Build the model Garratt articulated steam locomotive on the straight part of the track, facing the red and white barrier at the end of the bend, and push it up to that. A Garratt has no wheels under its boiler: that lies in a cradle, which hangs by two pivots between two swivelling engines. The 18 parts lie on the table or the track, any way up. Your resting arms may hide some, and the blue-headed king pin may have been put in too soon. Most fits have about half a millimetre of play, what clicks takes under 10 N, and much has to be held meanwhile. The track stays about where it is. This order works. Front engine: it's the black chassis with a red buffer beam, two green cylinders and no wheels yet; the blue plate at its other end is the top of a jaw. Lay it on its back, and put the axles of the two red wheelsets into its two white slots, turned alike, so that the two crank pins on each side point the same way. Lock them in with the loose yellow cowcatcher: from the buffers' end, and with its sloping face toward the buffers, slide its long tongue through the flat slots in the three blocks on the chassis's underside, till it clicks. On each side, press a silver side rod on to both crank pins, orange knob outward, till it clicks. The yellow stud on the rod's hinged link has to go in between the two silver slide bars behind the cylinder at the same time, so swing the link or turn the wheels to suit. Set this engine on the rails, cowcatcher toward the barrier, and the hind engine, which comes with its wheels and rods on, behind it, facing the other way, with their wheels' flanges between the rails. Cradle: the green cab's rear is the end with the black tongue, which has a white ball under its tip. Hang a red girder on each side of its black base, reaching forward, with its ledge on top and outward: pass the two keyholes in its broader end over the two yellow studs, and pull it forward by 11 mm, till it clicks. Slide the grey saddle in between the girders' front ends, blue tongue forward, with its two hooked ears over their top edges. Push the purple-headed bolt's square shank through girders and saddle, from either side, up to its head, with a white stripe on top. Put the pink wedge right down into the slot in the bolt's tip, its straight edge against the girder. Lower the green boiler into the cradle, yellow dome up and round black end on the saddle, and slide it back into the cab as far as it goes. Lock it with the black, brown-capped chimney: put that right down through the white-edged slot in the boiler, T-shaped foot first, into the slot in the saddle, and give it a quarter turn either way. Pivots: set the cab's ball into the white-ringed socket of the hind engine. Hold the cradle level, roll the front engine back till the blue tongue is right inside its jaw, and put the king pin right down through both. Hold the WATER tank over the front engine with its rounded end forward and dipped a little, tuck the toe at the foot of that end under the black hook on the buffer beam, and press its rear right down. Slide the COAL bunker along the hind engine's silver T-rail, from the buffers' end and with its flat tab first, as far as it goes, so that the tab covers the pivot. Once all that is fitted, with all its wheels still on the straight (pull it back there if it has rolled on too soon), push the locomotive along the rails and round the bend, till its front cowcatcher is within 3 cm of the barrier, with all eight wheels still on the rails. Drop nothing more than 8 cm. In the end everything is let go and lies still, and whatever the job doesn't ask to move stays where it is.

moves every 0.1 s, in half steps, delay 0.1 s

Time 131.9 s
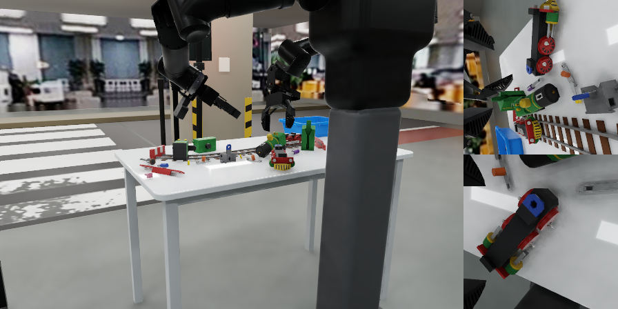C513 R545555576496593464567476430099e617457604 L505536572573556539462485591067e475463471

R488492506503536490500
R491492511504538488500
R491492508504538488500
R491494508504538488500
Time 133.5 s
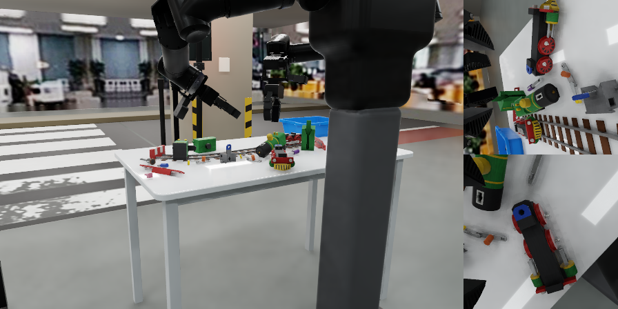C513 R540549585493598484457482412099e612468598 L505536572573556539462485591067e475463471

R503498518509532492500
R499498507504526495500
R502500501502520497500
R500498500501512498500
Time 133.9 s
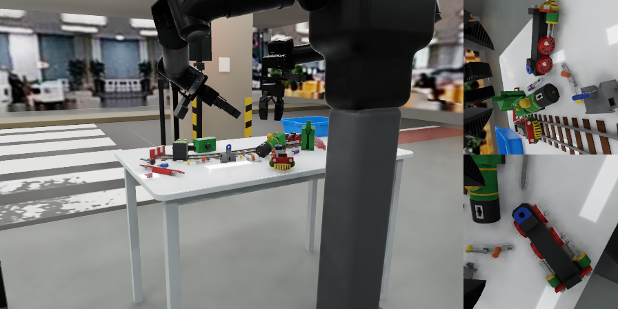C513 R540548588495599489437488423099e617467600 L505536572573556539462485591067e475463471

R500498497501506498500
hold
hold
hold
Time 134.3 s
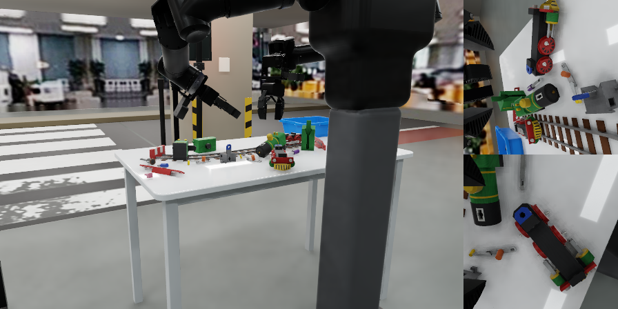C513 R539548588495599490433490426099e618468601 L505536572573556539462485591067e475463471

hold
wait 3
R495510496504486508475
R491518493509472515475
R490520490512466517460
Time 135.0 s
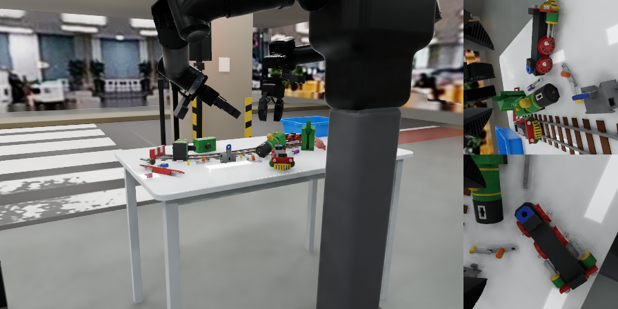C513 R539549588492599492439489421091e618468601 L505536572573556539462485591067e475463471

R489518488512466517465
R490516487513468516475
R490516487513470516488
R490518487512470514495e511494506
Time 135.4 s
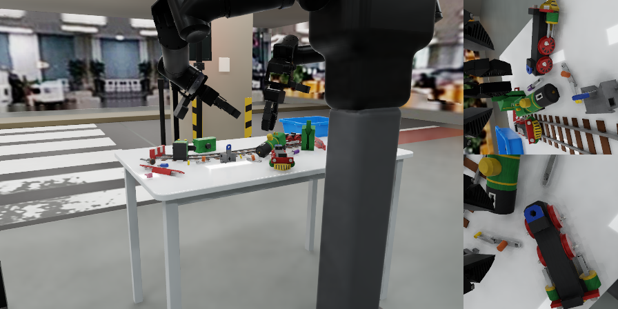C513 R535554586479598500464492407050e620469601 L505536572573556539462485591067e475463471

R492518488512470514500e509492507
R491516493517470514500
R492516491516470512500
R491518485516470512500
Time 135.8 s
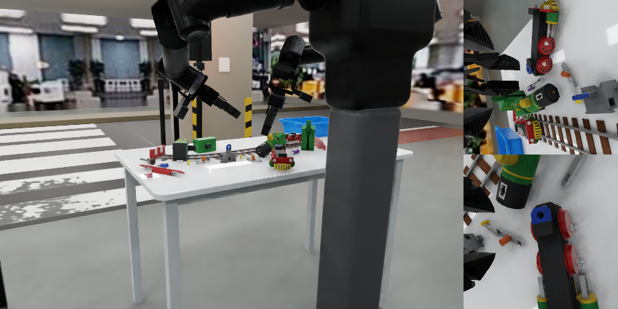C513 R533557584470595504482498402049e622469602 L505536572573556539462485591067e475463471

R493520489517472514500
R494520485517472511500
R496520486517472511500
R496512489511482506500
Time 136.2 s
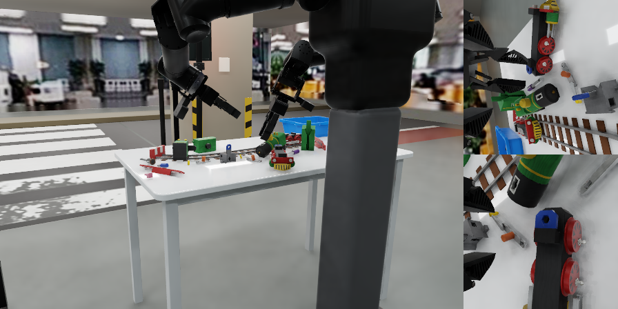C513 R531560583459591509503511401049e623470602 L505536572573556539462485591067e475463471

R500510490507486503500
R494510495512482507500
R496510492512482507500
R498512493511484506500
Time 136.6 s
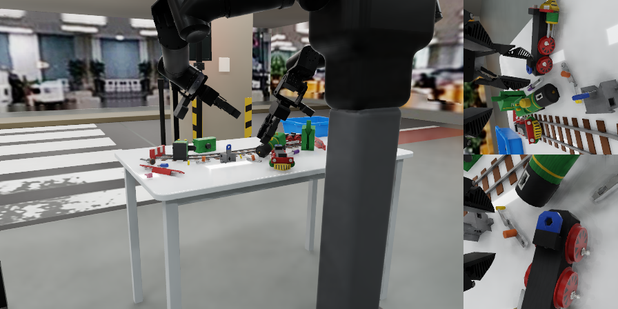C513 R530563581454588511514519403049e624471602 L505536572573556539462485591067e475463471

R494510495512484507500
R497512495512482507500
R501508496506490502500
R504504501
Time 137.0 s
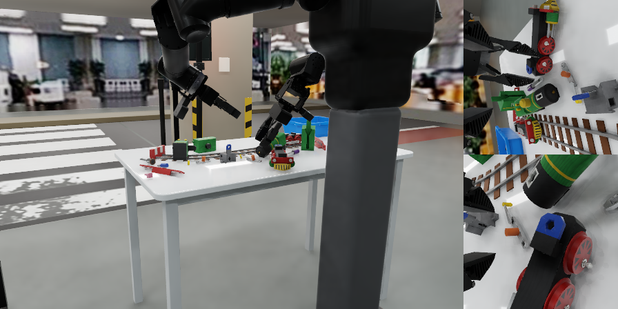C513 R529565580448585512523528407049e625471602 L505536572573556539462485591067e475463471

hold
R498498503
R498498503
R498498503
hold
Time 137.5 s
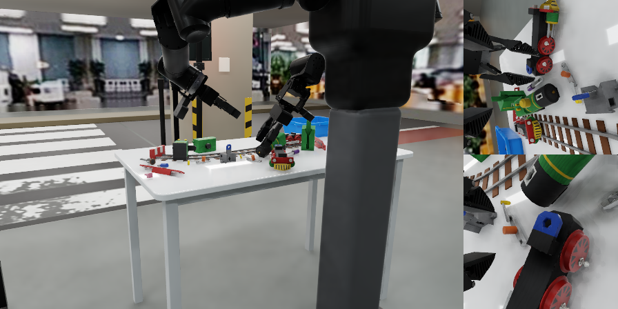C513 R529565580448585512524528407049e624471602 L505536572573556539462485591067e475463471

hold
hold
R486522504501500498483
R475538508502500497483
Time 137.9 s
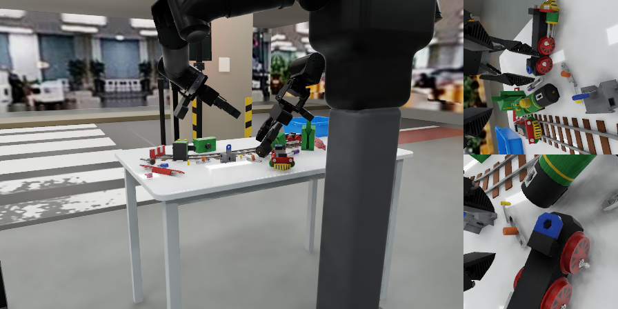C513 R528565581448585512524528407047e624471602 L505536572573556539462485591067e475463471

R482536503501500496487
R488532503500500497494
R486530504
R494526501
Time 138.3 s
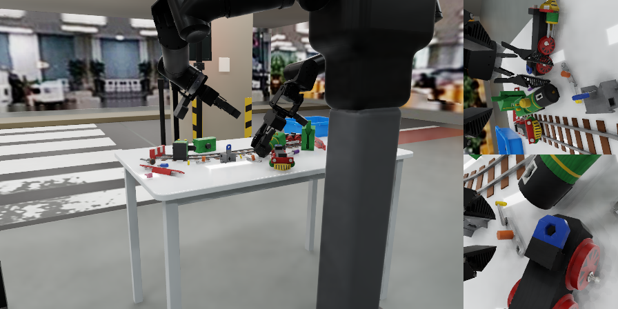C513 R524571582450585513524529407033e619473599 L505536572573556539462485591067e475463471

R494522501
R493520499
R494518498e497522488
R498514499e502522488
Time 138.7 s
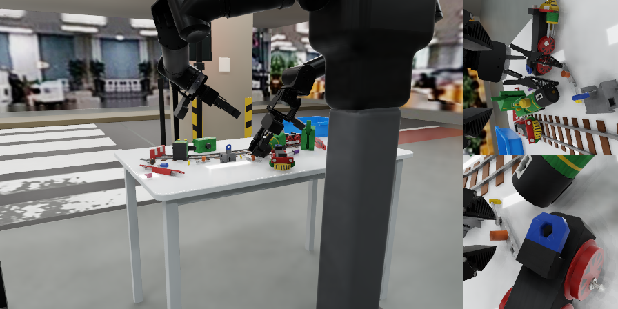C513 R522575583450585513524529407032e617475597 L505536572573556539462485591067e475463471

R498512496
R496514499
R494516498
R497514498
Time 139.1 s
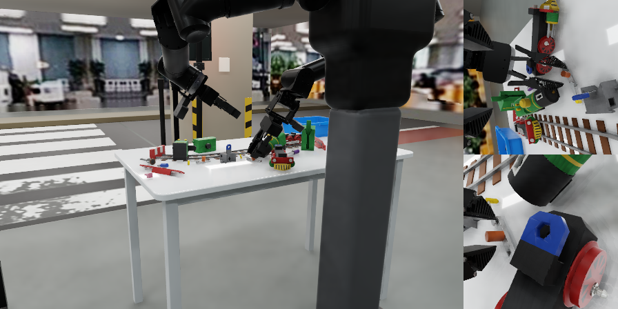C513 R521577583450585513524529407032e617477595 L505536572573556539462485591067e475463471

R500508497
R501504496
R501504496
R502504497
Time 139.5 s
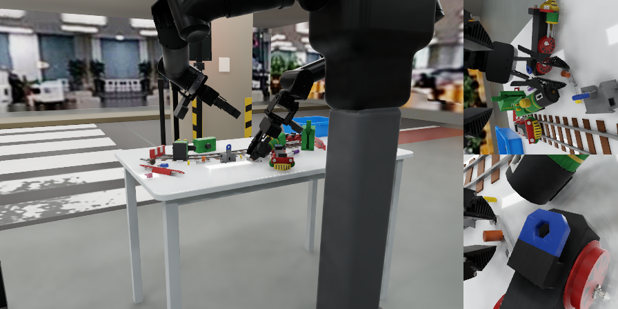C513 R520578583450586513524529407032e616478595 L505536572573556539462485591067e475463471

R502504497
R502502497
hold
hold
R501502498501500498468
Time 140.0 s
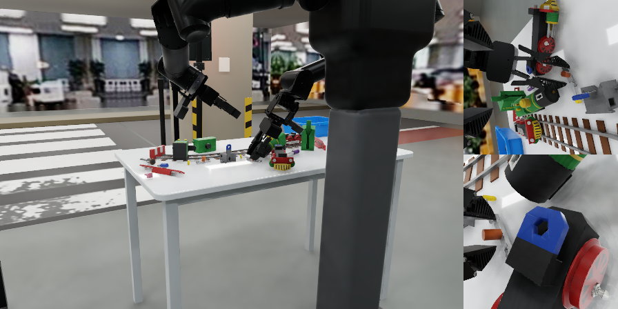C513 R520578583450586513524528407032e616478595 L505536572573556539462485591067e475463471

R500500500501500498468
R500500500500500500477
R500500503500500500489
R502500501500500500489
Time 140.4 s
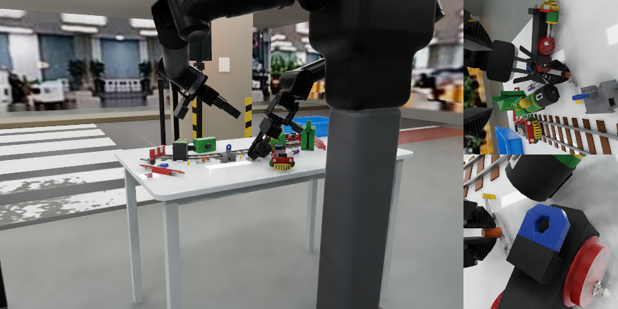C513 R520578582450586513525529407012e616478595 L505536572573556539462485591067e475463471

R500500500500500500489
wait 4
R500468500
R502438501
R501404506500502503490
R506390505500504503490
R511378506501504506490
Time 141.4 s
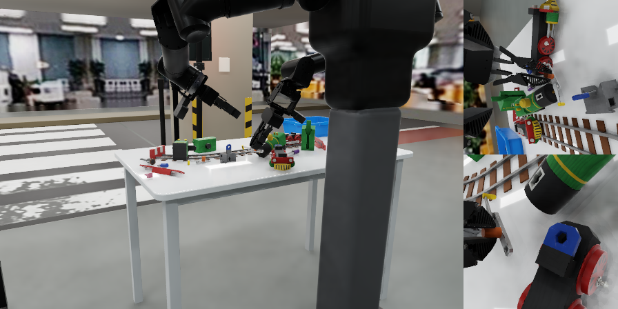C513 R523566583451586513523528407012e618473599 L505536572573556539462485591067e475463471

R512374507501504506490
R526388513501508506490
R534402515499510507490e547454530
R571444523497516510490e587476529
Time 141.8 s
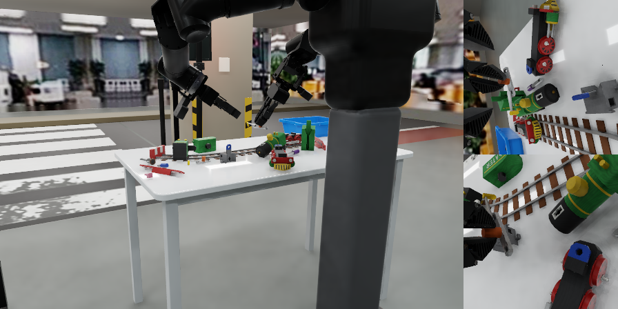C513 R528543584450585516517528405012e627465605 L505536572573556539462485591067e475463471

R593472534497524516490
R616498528494528513490
R613500522492526514490
R614500524492526514490e643490484
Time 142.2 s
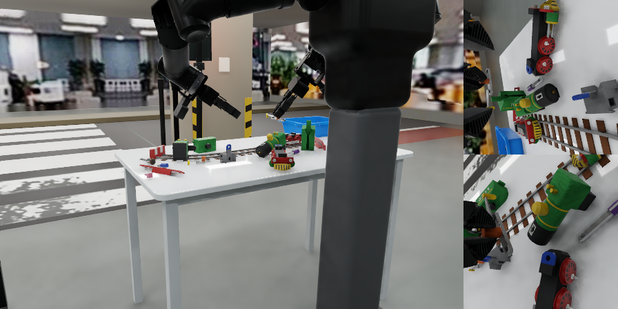C513 R548538592446581523497526404012e651463608 L505536572573556539462485591067e475463471

R614498527494528513490e643480471
R617498527494526513490
R615500526493526515490
R617502524492526517490
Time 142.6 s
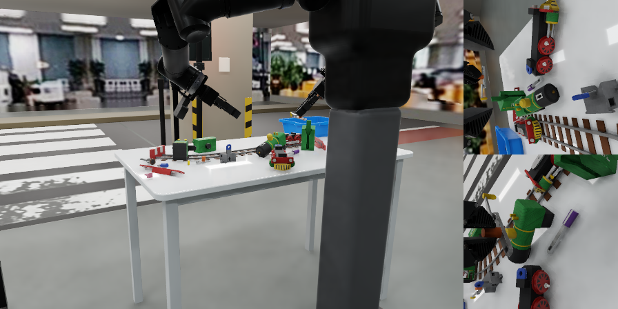C513 R571537600443575532475521405012e681460600 L505536572573556539462485591067e475463471

R617502524492524517490
R618504525492526517490
R618504528492526517490
R612512523490524515490
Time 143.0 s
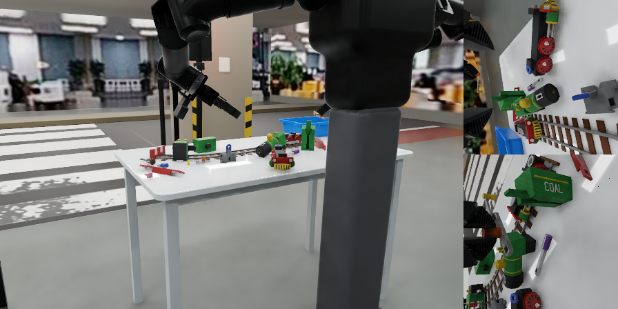C513 R595537607439569539456512411012e706451582 L505536572573556539462485591067e475463471

R605518525492524514490
R577554518494518508490
R554586513496512505490
R533604503496506505490
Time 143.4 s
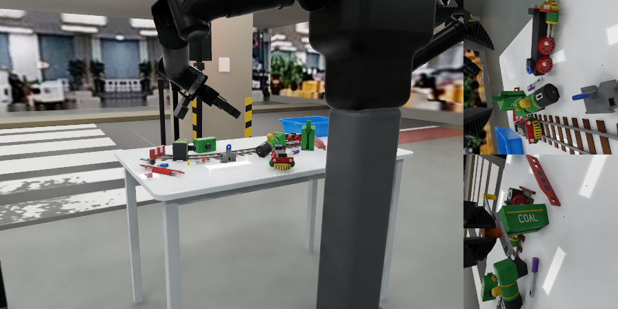C513 R612543612439565545443503418012e714445571 L505536572573556539462485591067e475463471

R529610503
R526612503497504500490
R526610506
R519568502
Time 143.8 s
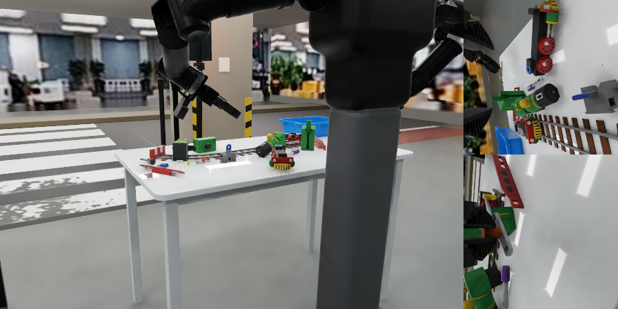C513 R617564613438564546441500420012e709455578 L505536572573556539462485591067e475463471

R510524500e486510514
Re493498509
hold
hold
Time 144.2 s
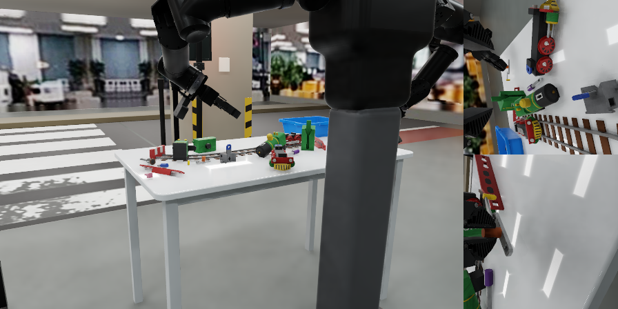C513 R619570612439565546441500420012e705459581 L505536572573556539462485591067e475463471

hold
hold
hold
hold
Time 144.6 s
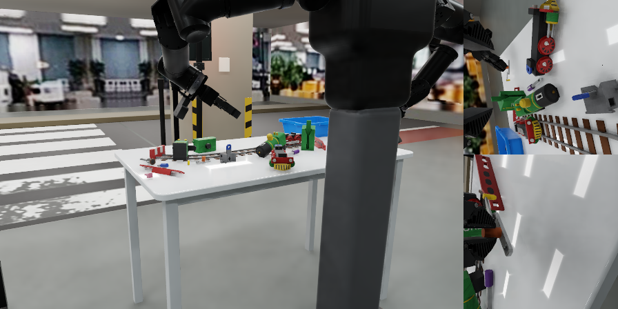C513 R619570613439565546440500420012e705459581 L505536572573556539462485591067e475463471

hold
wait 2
R501512498499500502490
R501522498
R504526495
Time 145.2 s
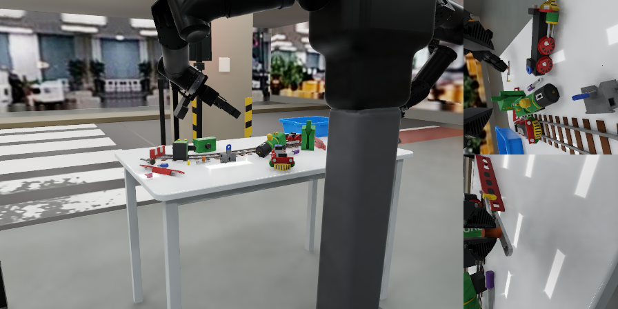C513 R618571613438564546440500420013e705460581 L505536572573556539462485591067e475463471

R504522495499500502490
R504516495
R503516493
R501516496
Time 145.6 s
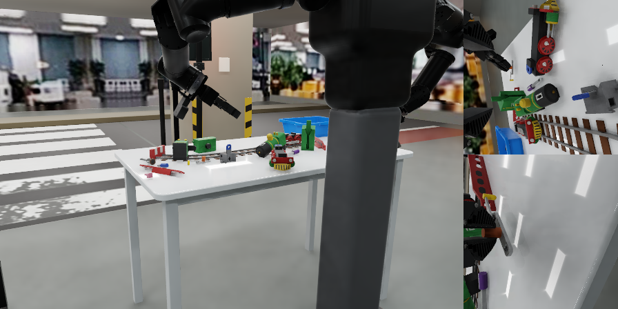C513 R619575613438563546440499420013e703463583 L505536572573556539462485591067e475463471

R501512496
R502510497
R502512497
R502508497
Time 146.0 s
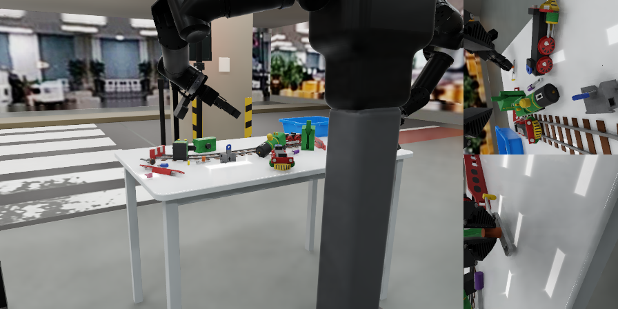C513 R618577613438563546440499420013e702464583 L505536572573556539462485591067e475463471

R502504497
R502502497
R502502497
R502502497
hold
R501502498500500500514
R501500498500500500514
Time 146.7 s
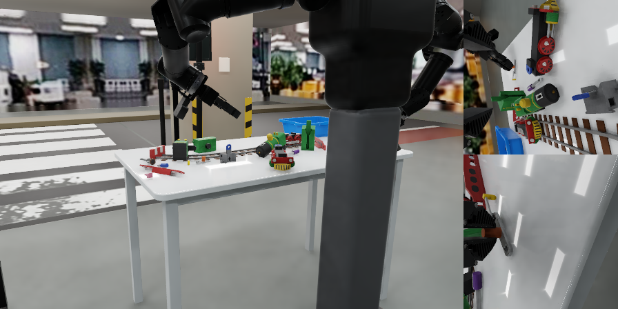C513 R619578613438563546440499420013e701465583 L505536572573556539462485591067e475463471

R501500498500498500512
R498500499500498500506
hold
hold
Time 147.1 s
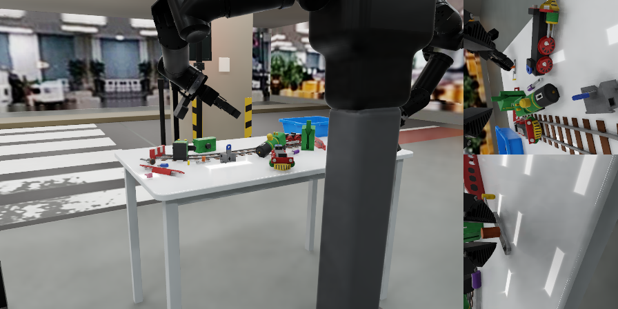C513 R619578612437564545441499420025e702464583 L505536572573556539462485591067e475463471

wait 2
R521478486
R541456471
R547454463497502500521
R535456466499500502521
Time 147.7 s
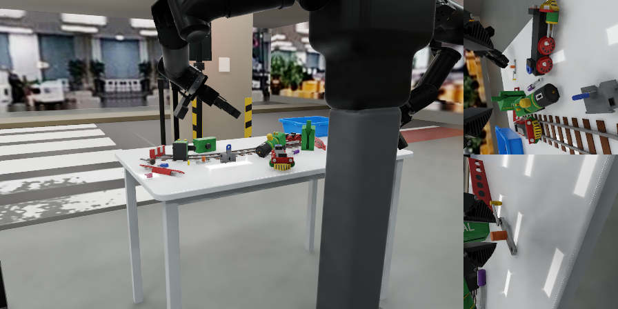C513 R625573609438564546440500420027e706460580 L505536572573556539462485591067e475463471

R518474481499500502516
R503492493499500502507
R494498498
R496498499
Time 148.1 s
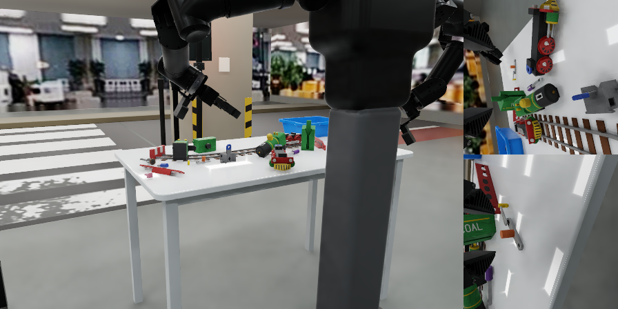C513 R629568606438564545440499420045e710455575 L505536572573556539462485591067e475463471

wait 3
R499496504501486498500
R501494508501470496500
R508492522505466494500
R507492523505466494500
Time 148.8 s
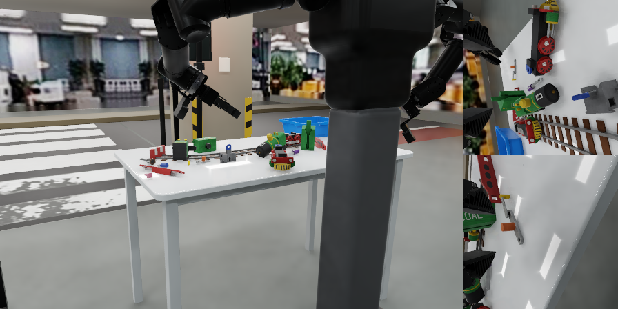C513 R628567606431565533456500410046e711453575 L505536572573556539462485591067e475463471

R507494523505466494500
R508492525505468494500
R507492523504468495500
R507492523504466495500
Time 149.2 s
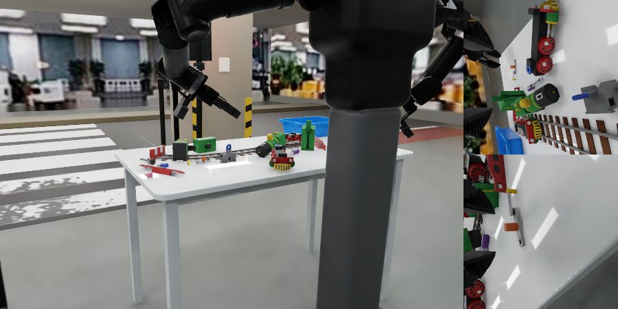C513 R628567608428567518478502402046e712451574 L505536572573556539462485591067e475463471

R507492523505466494500
R505492522505466494500
R502494517502482497500
R502494517504482498500
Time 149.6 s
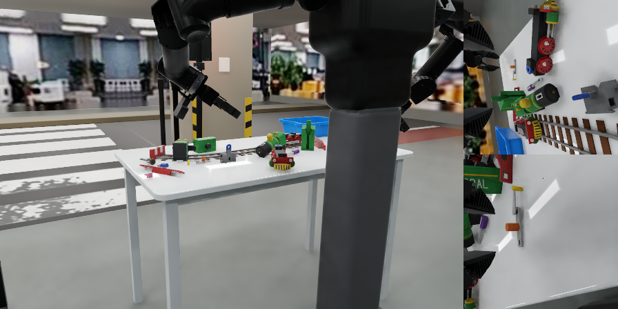C513 R630565610428569501502504400046e710451576 L505536572573556539462485591067e475463471

R504496511502470497500
R502494520502480497500
R500496516
hold
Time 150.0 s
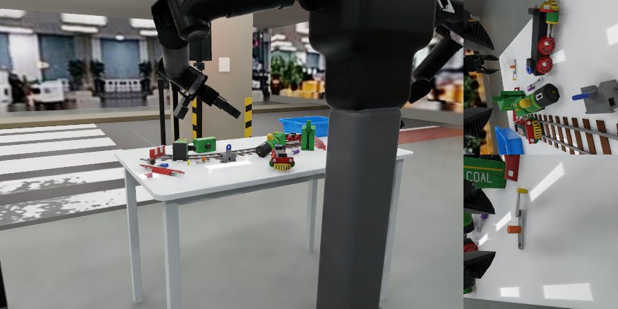C513 R630564612430570492517505402046e709452579 L505536572573556539462485591067e475463471

hold
hold
R483520502501502498486
R468536502501502498486
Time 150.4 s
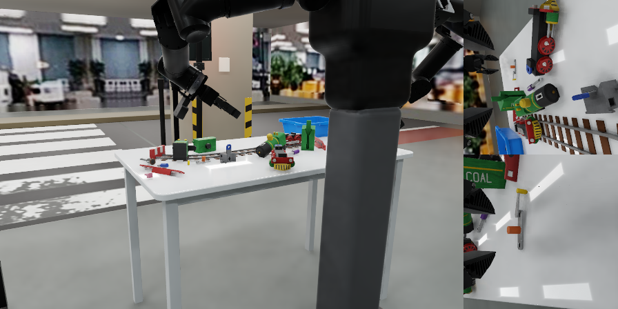C513 R629565613430571493516506401045e708452579 L505536572573556539462485591067e475463471

R469530493498500499489
R484528495498500499495
R484526497
R487518494
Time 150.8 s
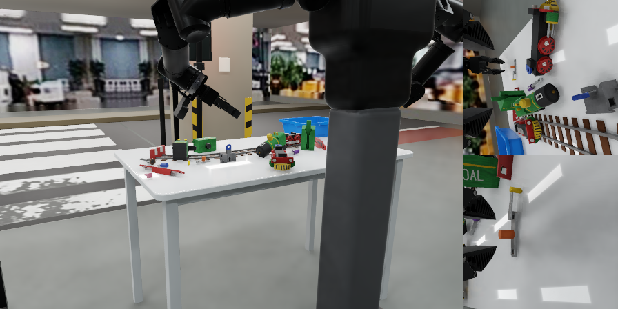C513 R623571613430571493516506402033e704456583 L505536572573556539462485591067e475463471

R490514497
R490516497
R489516494
R495512496
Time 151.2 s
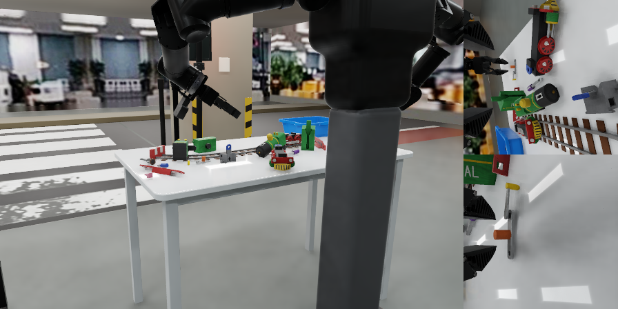C513 R621573612430571493516506402033e702458585 L505536572573556539462485591067e475463471

R495510496
R494512498
R493512497
R495510496
